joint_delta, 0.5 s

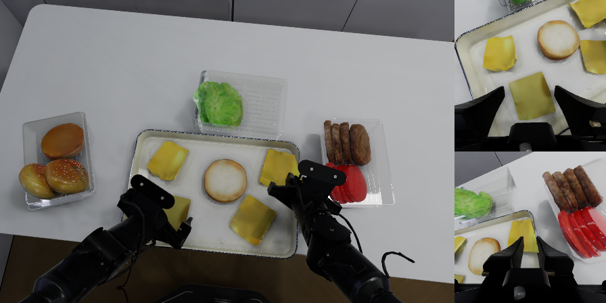R joints 38 93 -46 -62 19 104, 348 -121 59, 66 10 -75, -13 -96 -24, 25. L joints -32 79 -31 4 13 -9, 265 142 29, 47 -22 -85, -45 -89 -1, 98. Camera 156 11 759, 33 3 -95, 11 -99 1

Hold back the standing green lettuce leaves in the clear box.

R468435443738539211512 L514481361519604447492
